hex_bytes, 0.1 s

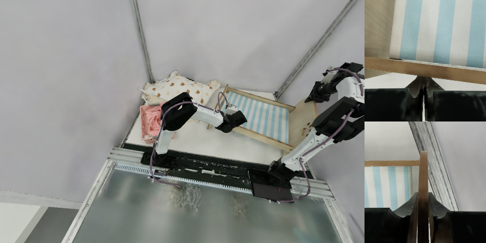R 761 507 559, 31 76 57, 88 0 -47, 12. L 253 645 475, 24 62 74, 93 8 -36, 0. Camera 734, 0 79 62, 100 0 0

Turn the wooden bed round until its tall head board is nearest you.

79286B79B78880887CFFF8527BF87E7B3811832FFF
